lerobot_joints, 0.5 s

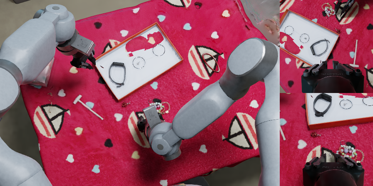R joints -167 -81 71 107 134 25 54, 355 -2 18, 44 10 -89, 21 -98 0, 23. L joints 141 69 -61 -70 -43 -17 50, 535 143 159, -10 -21 -97, -76 64 -6, 16. Camera 132 61 1302, 24 -5 -97, -20 -98 0
{"right_j1.pos": -167.0, "right_j2.pos": -81.1, "right_j3.pos": 71.3, "right_j4.pos": 107.5, "right_j5.pos": 134.3, "right_j6.pos": 25.2, "right_j7.pos": 54.4, "right_grip.pos": 22, "left_j1.pos": 141.2, "left_j2.pos": 68.9, "left_j3.pos": -60.7, "left_j4.pos": -70.3, "left_j5.pos": -42.9, "left_j6.pos": -17.4, "left_j7.pos": 49.9, "left_grip.pos": 15}

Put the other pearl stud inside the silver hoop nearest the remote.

{"right_j1.pos": -168.0, "right_j2.pos": -81.4, "right_j3.pos": 70.8, "right_j4.pos": 106.3, "right_j5.pos": 134.0, "right_j6.pos": 25.3, "right_j7.pos": 53.9, "right_grip.pos": 22, "left_j1.pos": 141.2, "left_j2.pos": 68.9, "left_j3.pos": -60.7, "left_j4.pos": -70.3, "left_j5.pos": -42.9, "left_j6.pos": -17.4, "left_j7.pos": 49.9, "left_grip.pos": 16}
